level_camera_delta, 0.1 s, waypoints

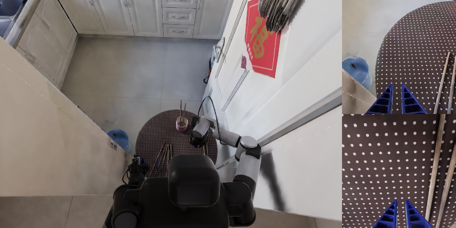R 175 1264 292, 0 99 -13, 100 0 1, 13. L -202 1182 204, -2 57 82, 100 0 2, 13. Camera 1314, -1 92 39, 100 1 0

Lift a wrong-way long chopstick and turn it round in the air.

R469500461494500500499 L501500500499500500499
